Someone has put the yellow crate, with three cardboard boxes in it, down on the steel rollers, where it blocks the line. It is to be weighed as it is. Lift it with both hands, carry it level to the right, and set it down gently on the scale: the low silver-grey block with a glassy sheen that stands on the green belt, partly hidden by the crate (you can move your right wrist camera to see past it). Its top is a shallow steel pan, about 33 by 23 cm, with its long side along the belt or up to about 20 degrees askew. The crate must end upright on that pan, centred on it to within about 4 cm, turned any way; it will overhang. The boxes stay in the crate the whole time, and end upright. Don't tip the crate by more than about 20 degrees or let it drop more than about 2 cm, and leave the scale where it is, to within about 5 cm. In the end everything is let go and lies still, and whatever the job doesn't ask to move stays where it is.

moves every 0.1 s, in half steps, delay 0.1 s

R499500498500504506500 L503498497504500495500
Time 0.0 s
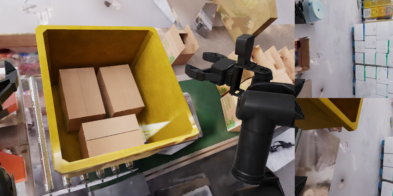C555 R586623369447556563576499565094e623621259 L447629334471528592595498530095e497622200

R497500495499506512500 L508498494507498492500
R495498488497512526493 L516496488514496479493
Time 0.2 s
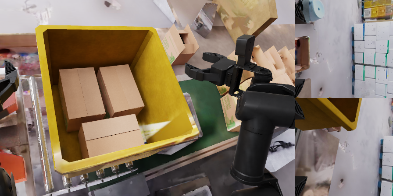C555 R585623369446555564577502563094e620622258 L447628333471527592595496531095e499623200

R496496486496518536494e479506458 L524494482520496468493e513500468
R495498482495518540488e518502453 L526494474522498459488e512500460
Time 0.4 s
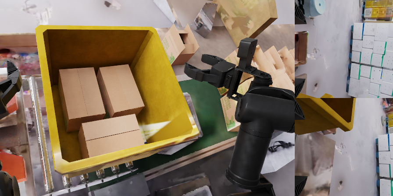C555 R583622367441546567580518558089e619622253 L451627332474522594592476531089e501623197

R506500481493518538491 L529494471523500457491
R506502481488518540488 L533494472524500453488
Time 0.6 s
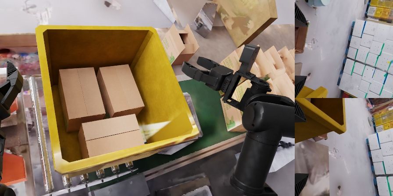C555 R582622365439538569579531552082e621622248 L455626329478517596587458527082e506623194

R504502480487516544491 L532492470523502450492e528498468
R506504479484516547488e541490445 L530492469519506449489e507496462
